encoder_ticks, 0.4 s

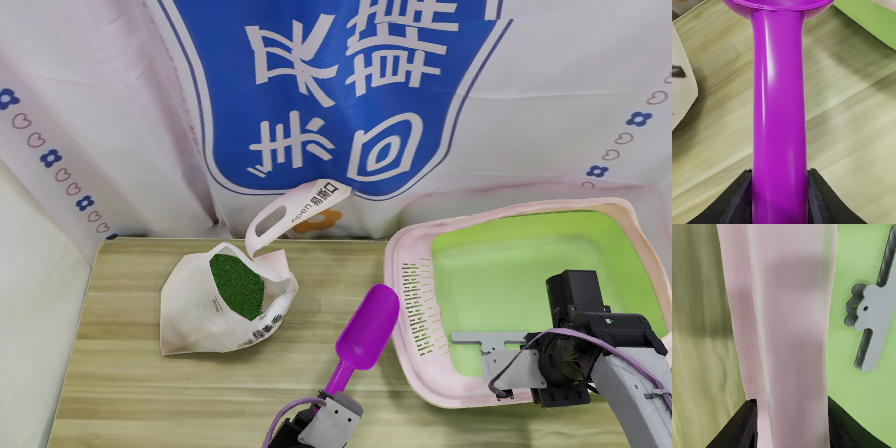R joints 2 84 59 -64 0 -96, 239 -300 123, 0 0 -100, 99 15 0, 31. L joints -79 87 51 -33 -41 -41, 165 28 129, 69 -13 -71, -41 -88 -24, 26. Camera 71 -5 943, 45 3 -89, 6 -100 0
2074,3004,2715,1314,2048,953,31,1148,3043,2623,1669,1586,1578,26

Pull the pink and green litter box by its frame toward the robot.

2074,3004,2715,1314,2048,953,30,1142,3017,2634,1682,1560,1571,0
